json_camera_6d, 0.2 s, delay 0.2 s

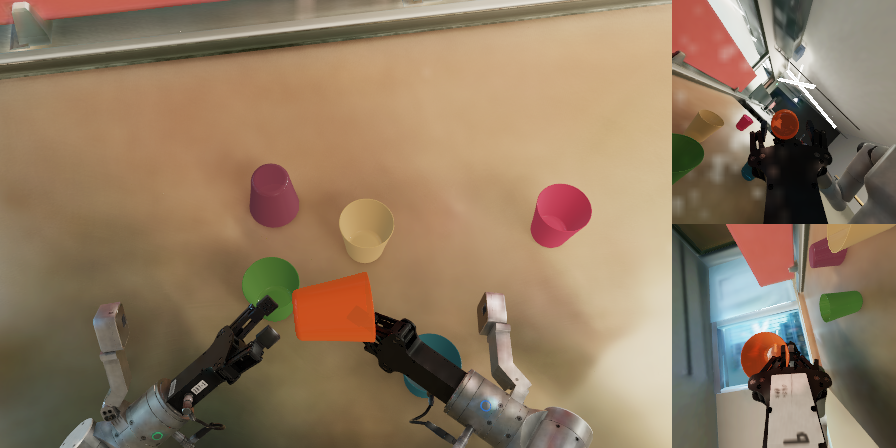R 27 111 806, -80 -54 27, -12 58 81, 5. L -79 110 767, 75 -65 -13, 11 32 -94, 69. Camera 974, 0 -44 -90
{"right": {"position": [0.027, 0.111, 0.806], "rotation": [0.588, -0.617, 0.523, -0.115, 0.576, 0.809], "gripper": 0.005}, "left": {"position": [-0.079, 0.110, 0.767], "rotation": [-0.651, -0.693, -0.308, 0.109, 0.316, -0.942], "gripper": 0.069}}

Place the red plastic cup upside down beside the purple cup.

{"right": {"position": [0.028, 0.110, 0.806], "rotation": [0.588, -0.617, 0.523, -0.116, 0.576, 0.809], "gripper": 0.000}, "left": {"position": [-0.060, 0.105, 0.769], "rotation": [-0.647, -0.699, -0.306, 0.103, 0.317, -0.943], "gripper": 0.070}}
